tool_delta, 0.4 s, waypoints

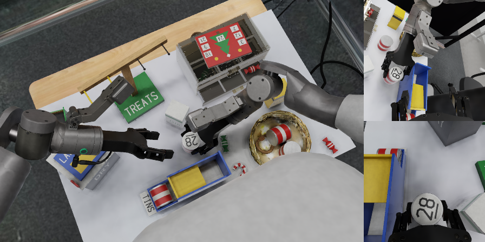R 24 927 200, -64 69 -34, -47 -1 88, 48. L -45 758 159, 85 53 5, 43 -63 -64, 71. Camera 1012, 0 96 27, 100 0 0

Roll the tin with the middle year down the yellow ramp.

R536492464486504485455 L491516536515511507501
